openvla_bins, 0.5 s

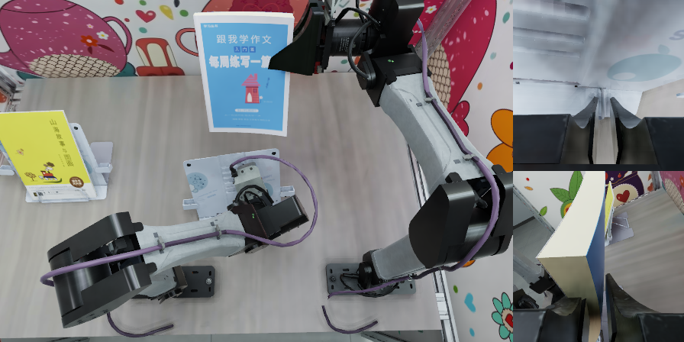R 27 -193 555, -100 -1 1, 1 -69 72, 14. L 15 102 799, 1 -27 96, 94 -32 -10, 12. Camera 810, -1 -35 -94

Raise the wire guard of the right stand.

128 128 126 128 128 127 0 128 128 128 128 128 128 35
